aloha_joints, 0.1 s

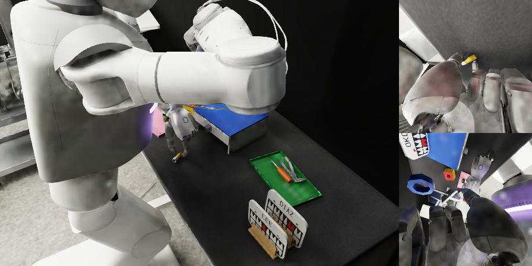R joints 115 -48 -14 121 -117 11 17, 357 18 360, 31 21 -93, -29 -91 -30, 16, tips -47 -81 194, -45 -104 194, -30 -74 98, -9 -79 96, 11 -86 85. L joints 72 -34 -27 95 -126 0 2, 250 -5 16, -15 -7 -99, 51 -86 -1, 22, tips -49 78 195, -48 110 196, -25 80 101, -5 81 94, 14 86 83. Camera -126 -782 819, 40 66 -63, 86 -52 0
[1.263, -0.588, -0.472, 1.656, -2.195, -0.004, 0.036, 0.24, -0.049, 0.078, 0.195, -0.048, 0.110, 0.196, -0.025, 0.080, 0.101, -0.005, 0.081, 0.094, 0.014, 0.086, 0.083, 2.001, -0.837, -0.246, 2.108, -2.034, 0.196, 0.290, 0.17, -0.047, -0.081, 0.194, -0.045, -0.104, 0.194, -0.030, -0.074, 0.098, -0.009, -0.079, 0.096, 0.011, -0.086, 0.085]

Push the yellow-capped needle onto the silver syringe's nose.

[1.259, -0.583, -0.473, 1.649, -2.198, -0.008, 0.038, 0.23, -0.049, 0.078, 0.195, -0.048, 0.109, 0.196, -0.025, 0.080, 0.101, -0.005, 0.081, 0.094, 0.014, 0.086, 0.083, 2.001, -0.837, -0.246, 2.108, -2.034, 0.196, 0.290, 0.00, -0.048, -0.081, 0.194, -0.045, -0.104, 0.194, -0.030, -0.074, 0.098, -0.009, -0.079, 0.096, 0.011, -0.086, 0.085]
